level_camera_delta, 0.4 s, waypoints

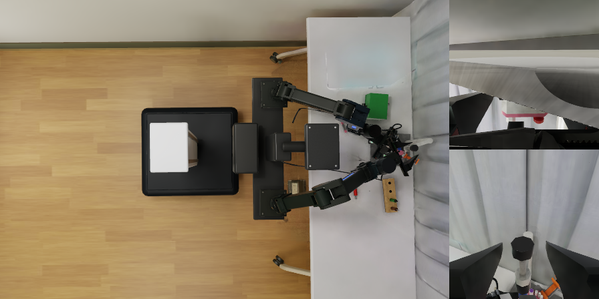R 805 1690 37, 90 16 42, 42 0 -91, 55. L 835 1925 34, 84 12 -53, 54 -1 84, 84. Camera 1983, 2 100 2, 100 -2 0

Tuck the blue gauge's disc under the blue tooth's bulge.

R504505504500500502460 L505503498500500501466
